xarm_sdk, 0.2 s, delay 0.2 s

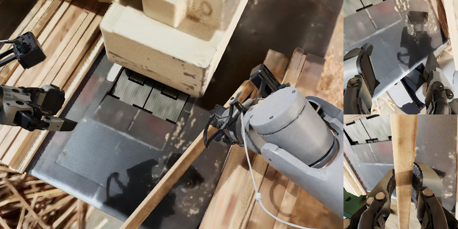R 430 69 140, 19 40 -90, -24 -87 -44, 21. L 304 336 218, 38 -63 -68, -46 -77 45, 61. Camera 207 72 764, 31 14 -94, 41 -91 0
right.set_servo_cartesian([430.2, 69.4, 140.0, -154.1, -3.7, -17.4])
right.set_gripper_position(149)
left.set_servo_cartesian([303.9, 335.6, 218.2, 146.7, -35.6, -10.0])
left.set_gripper_position(430)

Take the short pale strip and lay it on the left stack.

right.set_servo_cartesian([398.3, 99.5, 149.6, -145.9, -3.7, -26.5])
right.set_gripper_position(0)
left.set_servo_cartesian([291.9, 305.9, 214.2, 142.2, -26.6, -13.4])
left.set_gripper_position(428)
